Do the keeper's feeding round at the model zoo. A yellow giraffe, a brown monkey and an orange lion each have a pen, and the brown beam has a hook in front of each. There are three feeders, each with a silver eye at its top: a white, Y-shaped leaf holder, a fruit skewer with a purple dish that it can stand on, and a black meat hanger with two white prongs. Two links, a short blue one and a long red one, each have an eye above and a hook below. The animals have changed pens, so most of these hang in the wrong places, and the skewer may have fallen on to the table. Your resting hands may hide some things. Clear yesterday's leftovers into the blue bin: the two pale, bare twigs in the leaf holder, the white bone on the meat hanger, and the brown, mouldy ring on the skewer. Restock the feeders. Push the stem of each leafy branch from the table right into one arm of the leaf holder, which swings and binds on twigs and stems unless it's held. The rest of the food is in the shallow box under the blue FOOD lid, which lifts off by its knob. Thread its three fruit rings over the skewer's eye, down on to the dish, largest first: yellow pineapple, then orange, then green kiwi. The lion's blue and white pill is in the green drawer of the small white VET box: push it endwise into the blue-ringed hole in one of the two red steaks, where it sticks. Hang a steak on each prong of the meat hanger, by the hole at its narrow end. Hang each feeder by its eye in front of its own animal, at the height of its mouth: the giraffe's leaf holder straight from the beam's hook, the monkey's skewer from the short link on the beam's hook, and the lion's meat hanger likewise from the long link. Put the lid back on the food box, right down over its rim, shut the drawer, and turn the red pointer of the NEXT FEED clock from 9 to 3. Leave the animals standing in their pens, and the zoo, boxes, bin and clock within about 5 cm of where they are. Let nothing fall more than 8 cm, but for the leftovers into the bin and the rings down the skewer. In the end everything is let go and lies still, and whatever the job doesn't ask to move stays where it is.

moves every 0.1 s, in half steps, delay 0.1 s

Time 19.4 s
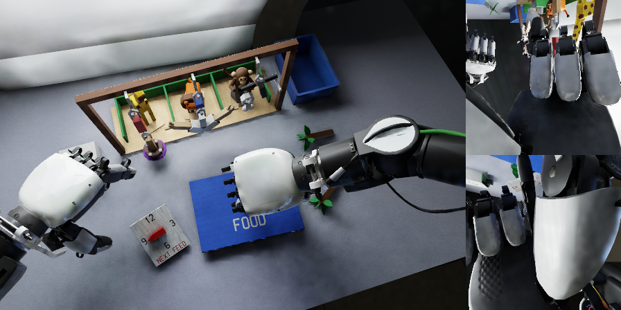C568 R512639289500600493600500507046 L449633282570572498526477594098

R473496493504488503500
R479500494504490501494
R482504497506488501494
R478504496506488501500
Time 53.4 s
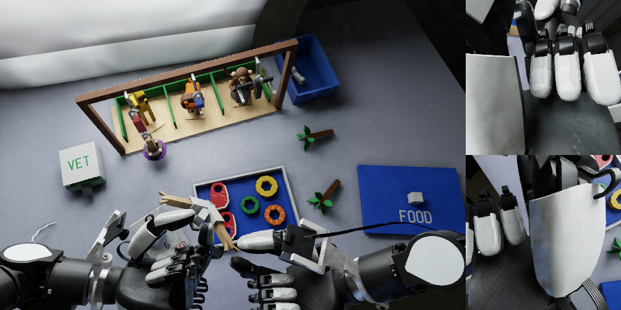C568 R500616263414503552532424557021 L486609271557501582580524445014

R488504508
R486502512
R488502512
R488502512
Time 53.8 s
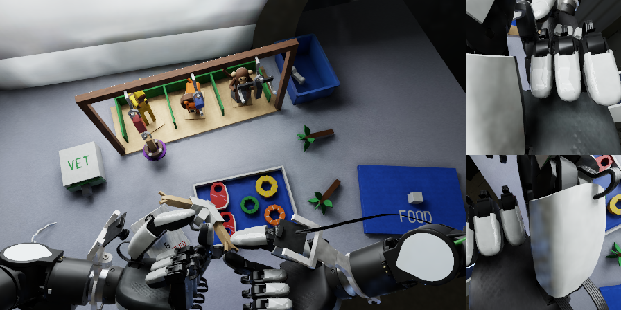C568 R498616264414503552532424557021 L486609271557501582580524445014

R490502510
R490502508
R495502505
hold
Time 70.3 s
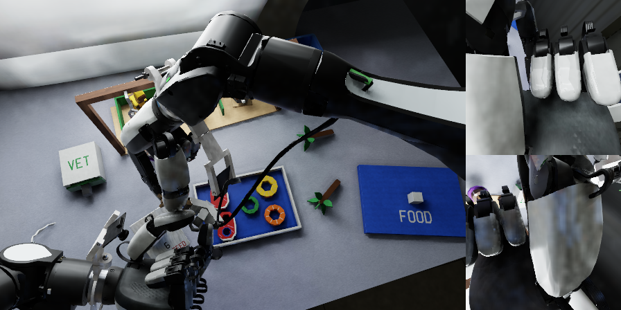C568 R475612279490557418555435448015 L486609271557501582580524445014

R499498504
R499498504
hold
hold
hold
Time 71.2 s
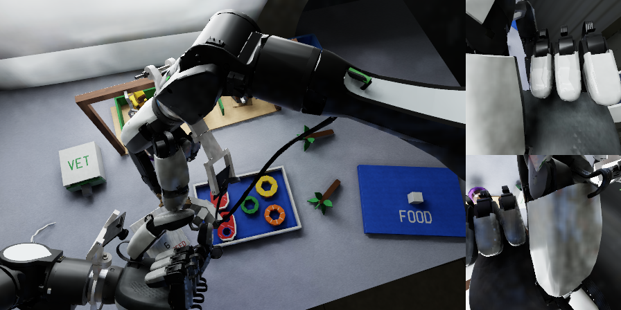C568 R475612279489556418554434448013 L486609271556501583580524445014

R500500502502498500491
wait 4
R492488500
R482478501
R475472501
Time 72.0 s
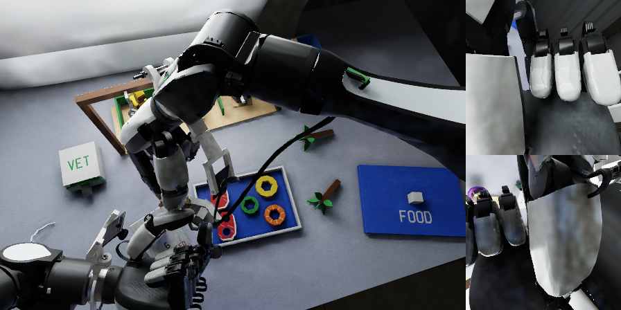C568 R475612279490557418554434448013 L486609271556500583580524445014

R469470500
R465458512 L502506498
R463448524499502504492 L505504497
R489466537514498503493
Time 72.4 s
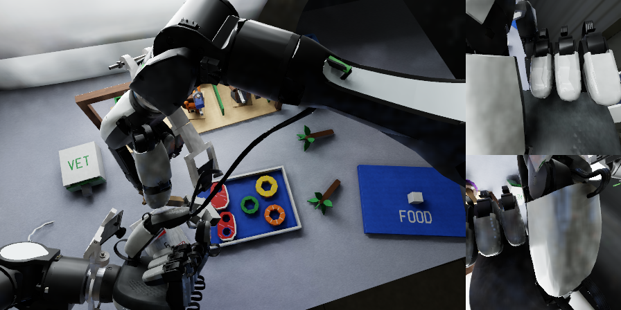C568 R469606280491556418556434449011 L485609271556501583580524445014

R511484537526492503493
R536506537532488504493
R551520534534486502493
R565530534534486502493
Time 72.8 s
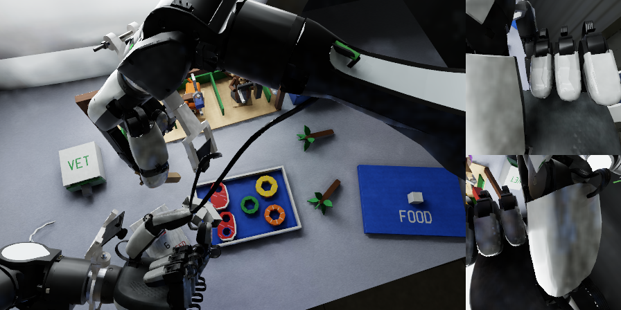C568 R471604286496570429562446443011 L486609271556501583580524445014

R571536536532486502493
R552526524518494501493
R552526526520494502493
R558530535528490501493
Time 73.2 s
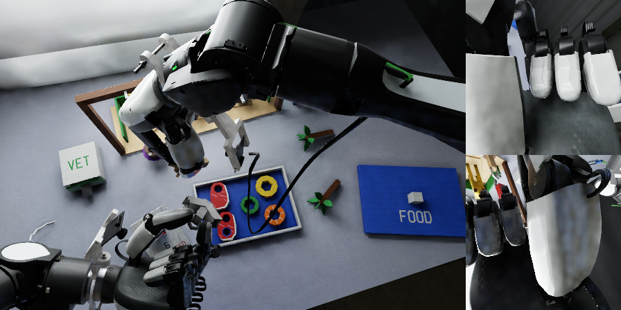C568 R481610292501584446569460439011 L486609271556501583580524445014

R545522521518492501493
R552524524520494502493
R560530536530490502493
R548522525520494502493
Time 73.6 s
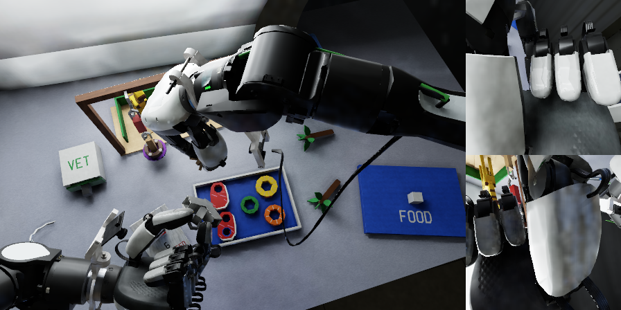C568 R488614296503592460574471439011 L486609271556501583580524445014

R552526524518494501493
R559530533528488501493
R567534535533486500493
R577536537533488500493
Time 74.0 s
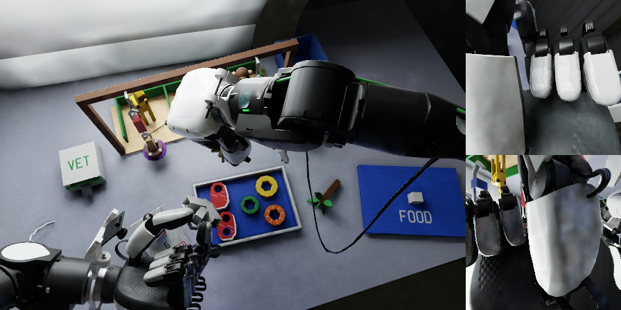C568 R497620303505598481581485443011 L486609271556501583580524445014

R579534537533486500493
R579532537533486498493
R580530539531486498493
R580528541531484498493
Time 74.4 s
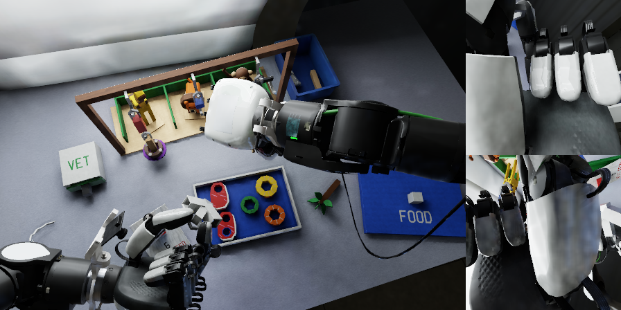C568 R509625310506600506588498452011 L486609271556501583580524445014

R558518527519492497493
R559514531517492497493
R561514544521486498493
R554512539517490497493
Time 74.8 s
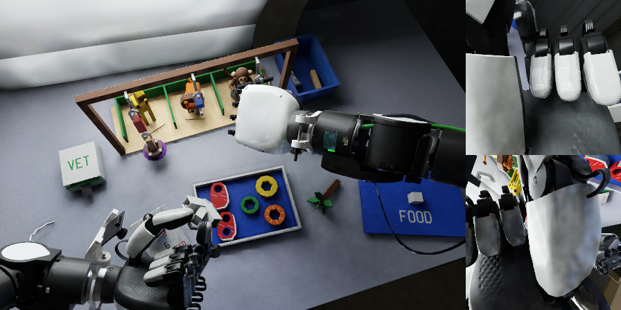C568 R516628315503598521593505464011 L486609271556501583580524445014

R564512551517492495493
R566508561521486494493
R559506556519488495493
R562506560517488495493
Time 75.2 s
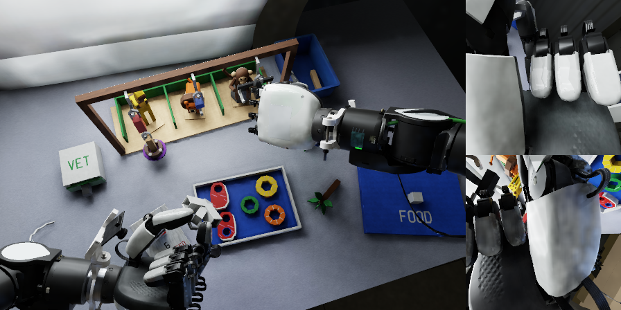C568 R526630324503594535596506474011 L486609271556501583580524445014

R559506564517484495493
R559506568518486493493
R558506572518486493493
R555504573518484493493
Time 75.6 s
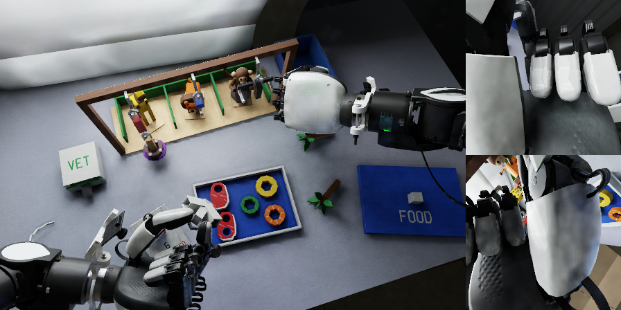C568 R535630335501589545599506487011 L486609271556501583580524445014

R552504573518484493493
R544510569518484491493
R534514559514484490493
R524516547512486492493
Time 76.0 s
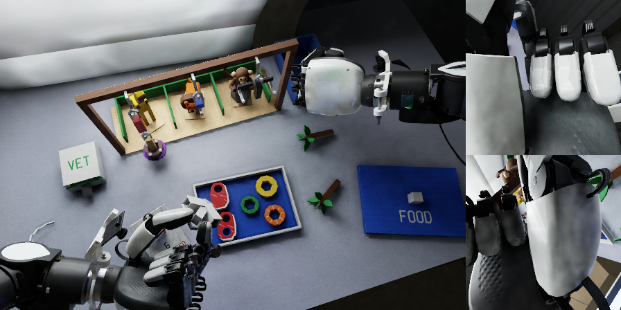C568 R542632346498584555600502500011 L486609271556501583580524445014

R511518537507492495493
R505522529
R502520523
R501516518
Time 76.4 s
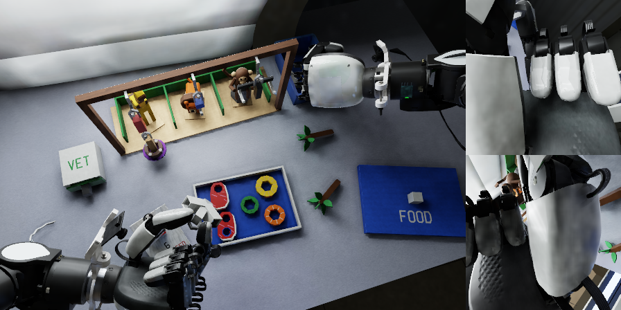C568 R542635352497582557600500505011 L486609271556501583580524445014

R505512517
R507510516
R507510516
R507512516
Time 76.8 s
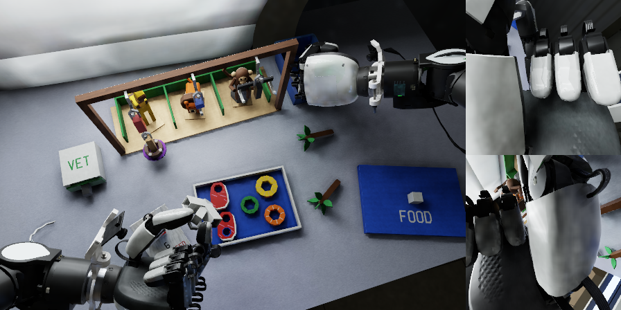C568 R541637354497582557600500505011 L486609271556501583580524445014

R508508514
R509504508
R509500506
R511498506
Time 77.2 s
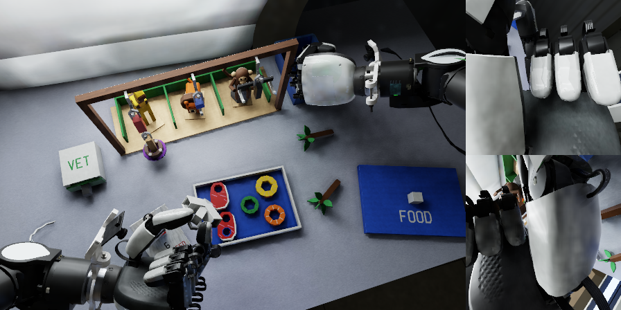C568 R541639355497582557600500505011 L486609271556501583580524445014

R511498506
R511498506
R509498504
R506498503
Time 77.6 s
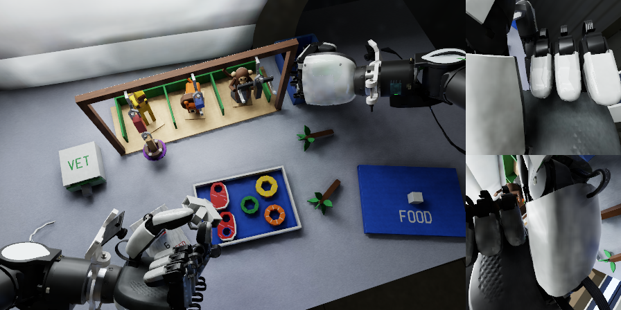C568 R541639355497582557600500505011 L486609271556501583580524445014

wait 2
R500500500500502502522
R500500500500502502522
R500500500500500500514
R502500500500500500510
R500500500500500500507
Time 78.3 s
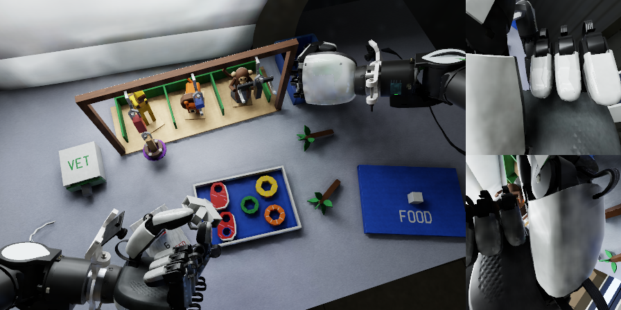C568 R541639355497582557600500504020 L486609271556501583580524445014

R500500500500500500506
R500500500500500500505
R500500500500500500505
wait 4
R507474473
R512450445
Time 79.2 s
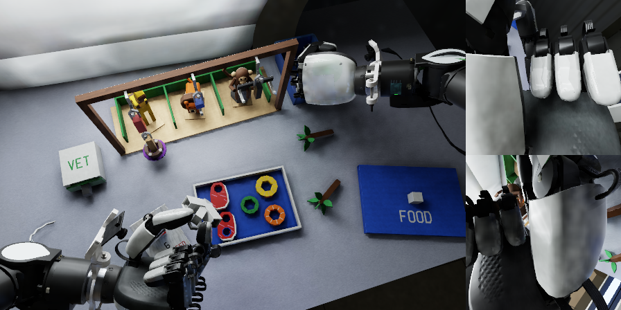C568 R542638354498582557600500504023 L486609271556501583580524445014

R514458446495514505500
R513478464490528508500
R511496474486534508500
R503504474484534509500
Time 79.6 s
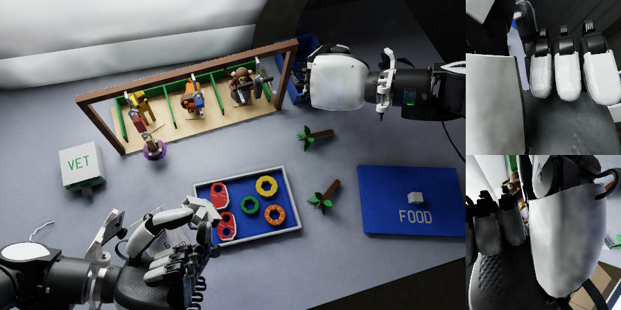C568 R545632347503585553599504488023 L486609271556501583580524445014

R497508473484534509500
R497510473484534509500
R497512471484534509500
R497512471484534509500
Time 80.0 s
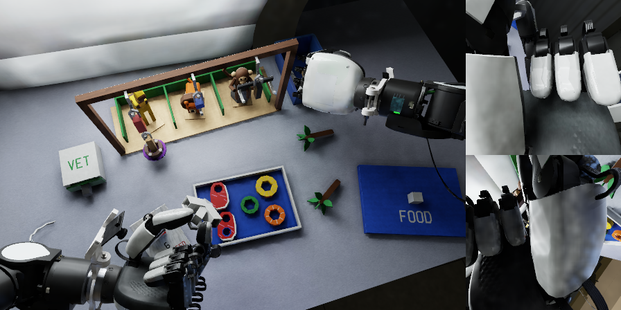C568 R544634342508590542593509463023 L486609271556501583580524445014

R496514469482534511500
R492516468481534513500
R488518467481534513500
R484518464479534512500
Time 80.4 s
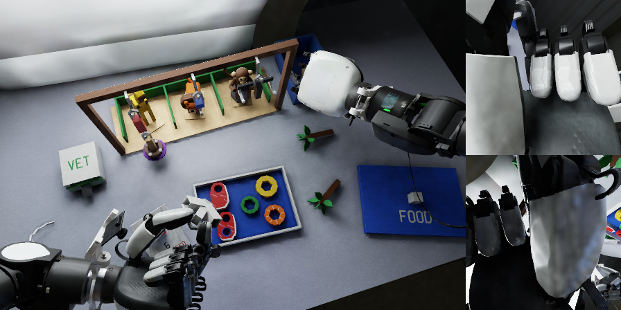C568 R545637339511594531579511440023 L486609271556501583580524445014

R482518464479532514500
R480516466481532517500
R484514468483534515500
R485512473485534514500
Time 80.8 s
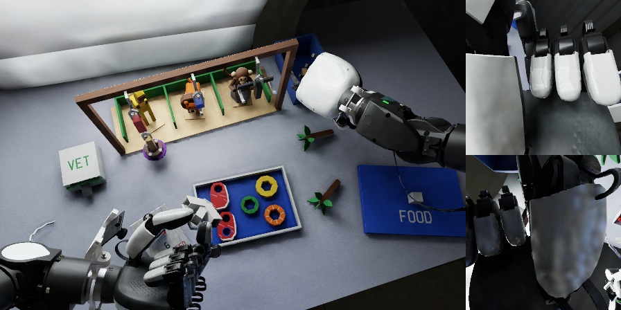C568 R545640333510598517561507421023 L486609271556501583580524445014

R485506483490520508500
R485506485492516509500
R489506484492518509500
R491506484490520508500
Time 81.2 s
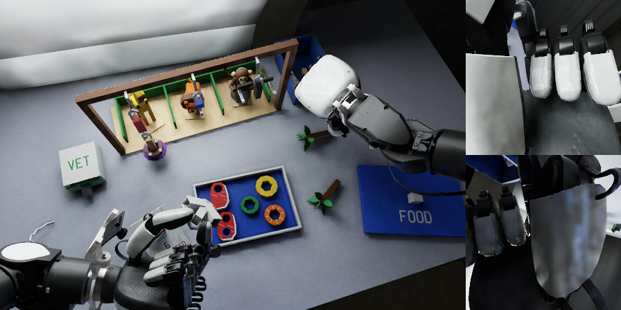C568 R544641330506599510549505413023 L486609271556501583580524445014

R490504490495512505500
R490502490495512505500
R492506486493518507500
R491506484493520507500
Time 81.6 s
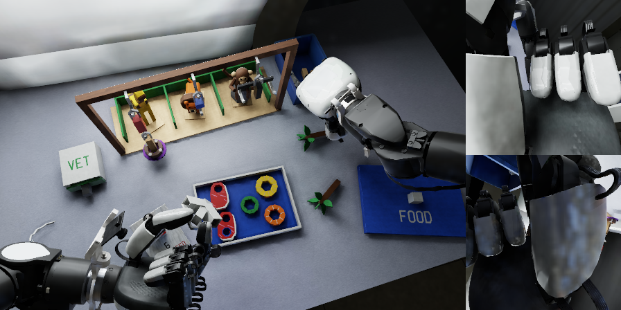C568 R544643328503600503536502407023 L486609271556501583580524445014

R492504490495512503500
R491502494
R492500499
R494500499
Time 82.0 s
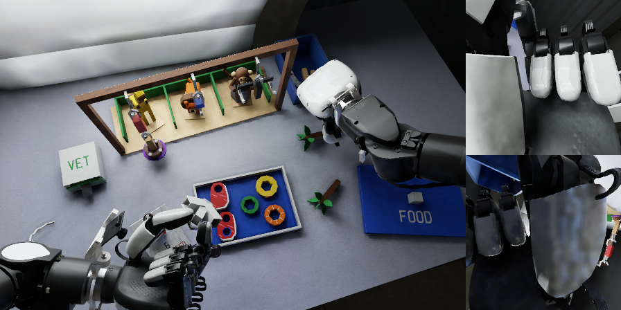C568 R544643327502600501531501405023 L486609271556501583580524445014

R496500499
R496500499
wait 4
R499510494500502502496
R496520487498504502500
R498530487
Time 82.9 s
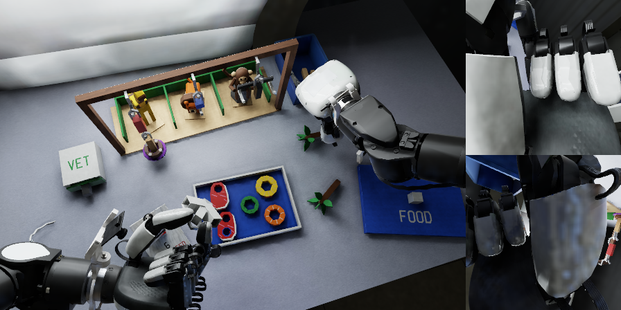C568 R543644326500600501529501404023 L486609271556501583580524445013

R496534491
R496530497
R502526500
R504520501
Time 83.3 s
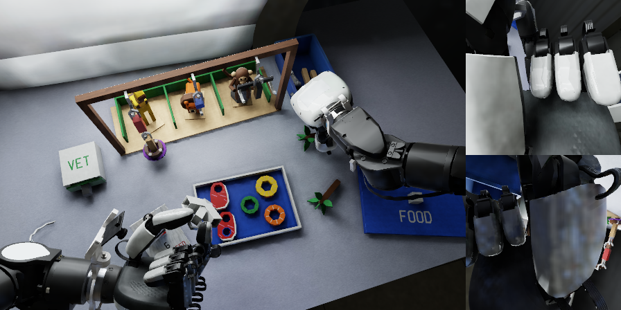C568 R541649325499600500530500404023 L486609271556501583580524445013

R506516501
R500514500
R496514499
R496510499
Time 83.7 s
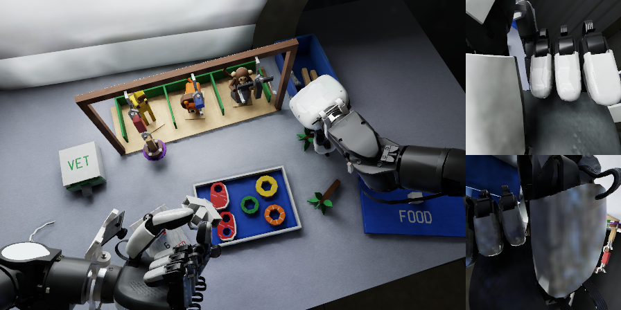C568 R541652324500600500529500404023 L486609271556501583580524445013

R496508499
R498506500
R502504500
R504504501
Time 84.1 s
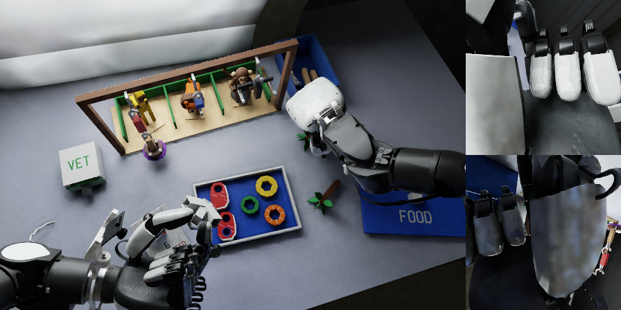C568 R539653324500600500530500405023 L486609271556501583580524445013

R504502501
R504502501
R504502501
R504502501
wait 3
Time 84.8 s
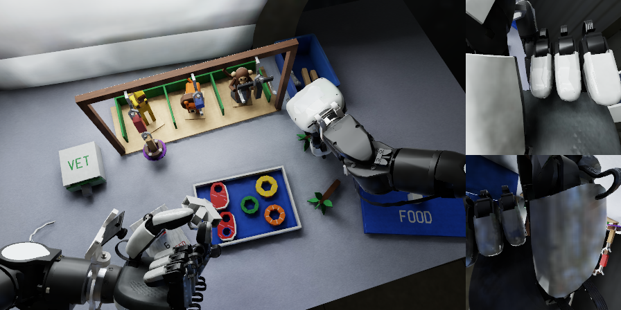C568 R540653324500600500529500404023 L486609271556501583580524445013

hold
R500500500500500500478
R500500500500500500478
R500500500500500500488
R500500500500500500489
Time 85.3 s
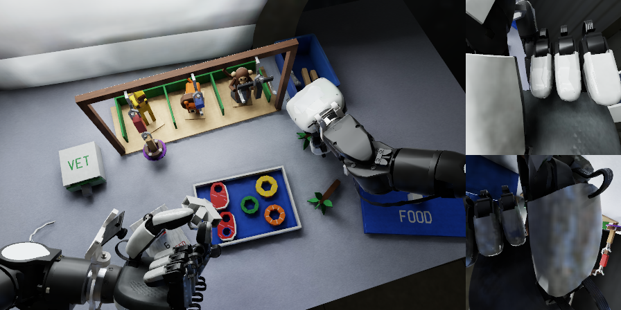C568 R540653324500600500530500404014 L486609271556501583580524445013

R500500500500500500490
R500500500500500500490
R500468500
R498434500
R487432492497494516490
R484446487494486529490
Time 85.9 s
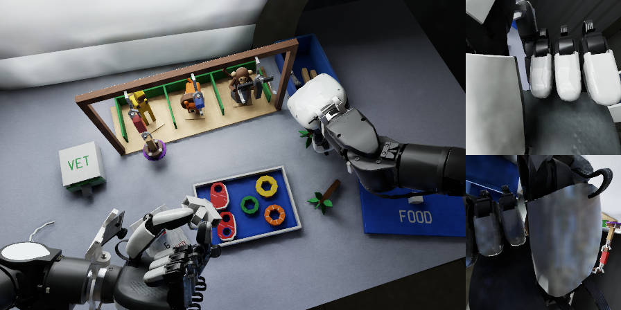C568 R538645324497600499531500405014 L486609271556501583580524445013

R489468473489480528490
R492482468483478525490
R485480461481478523490
R482476456480478521490
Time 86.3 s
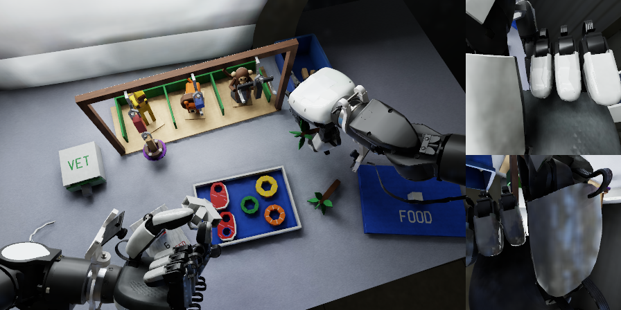C568 R533641317477596486544498410014 L486609271556501583580524445013

R473464450478480522490
R465456447476478520490
R458456451479482514490
R451458458481484513490
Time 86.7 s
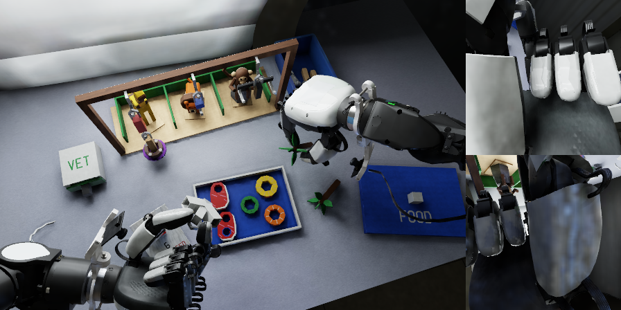C568 R527634307467589467556490418014 L486609271556501583580524445013

R445460457481486513490
R462472473488490508490
R459474478491492502490
R446468476487492502490
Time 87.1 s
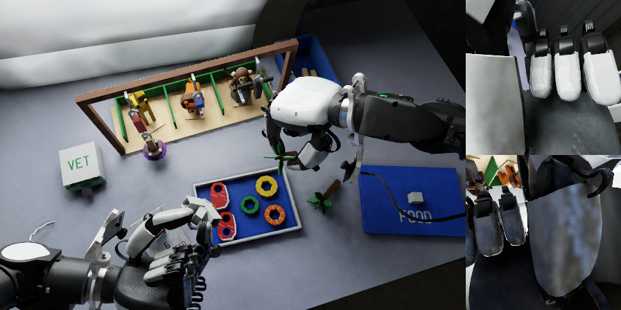C568 R519628301463581455560484422014 L486609271556501583580524445013

R433464475487488502490
R425462476487490504490
R424464480487494502490
R426464482488494498490
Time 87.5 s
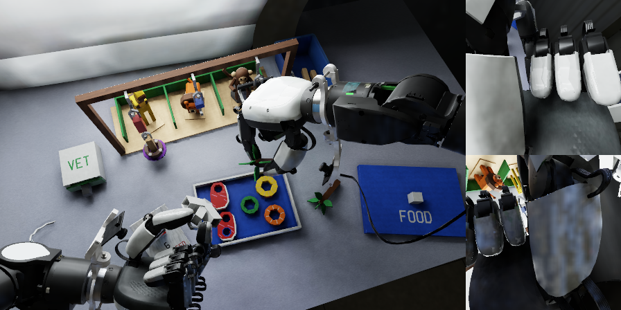C568 R507622297464576446563477426014 L486609271556501583580524445013

R448476486492494499490
R448474486494496499490
R440468485491500496490
R432464485491500494490
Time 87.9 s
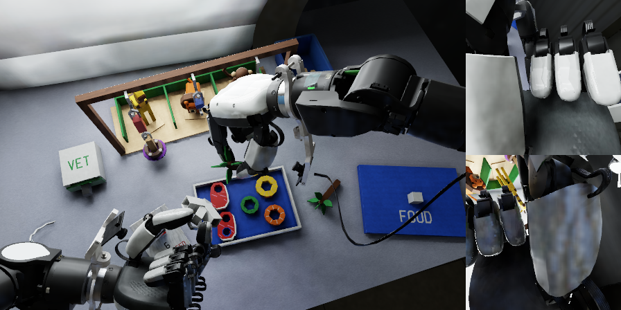C568 R498617295466573440562470428014 L486609271556501583580524445013

R446472486494498499490
R446472482494500499490
R441466479489504494490
R435460480491504492490
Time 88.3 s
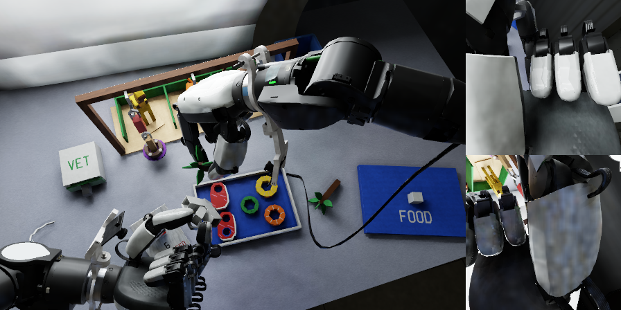C568 R488612292466570437559463428014 L486609271556501583580524445013

R448468482
R441462469491506494490
R427452458481518490490
R437462458484518487490
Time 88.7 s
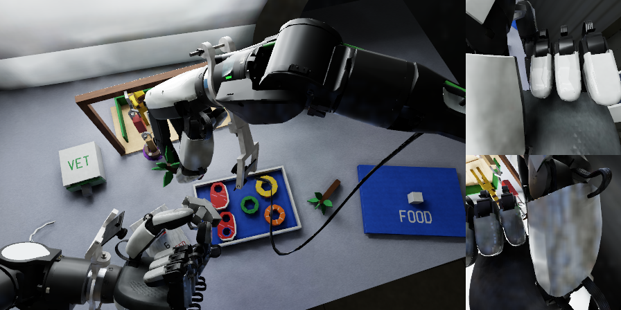C568 R477605288462565434550454426014 L486609271556501583580524445013

R451476456488510490490
R474492465492508490490
R492506480495504493490
R504514489
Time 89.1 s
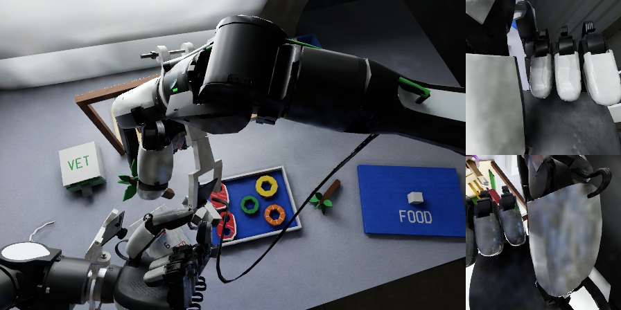C568 R469602281460562432542447427014 L486609271556501583580524445013

R506514489
R508514489
R508514489
R508512491
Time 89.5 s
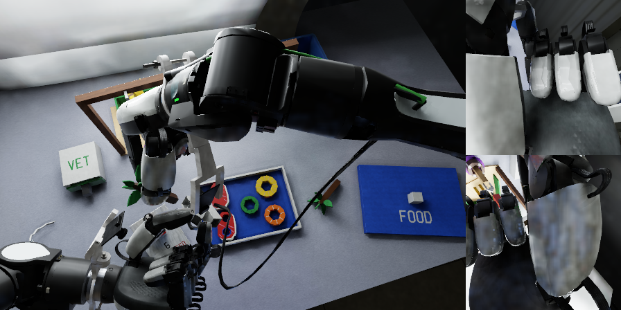C568 R470604280461562432542446427014 L486609271556501583580524445013

R507512493
R505506495
R503502496
hold
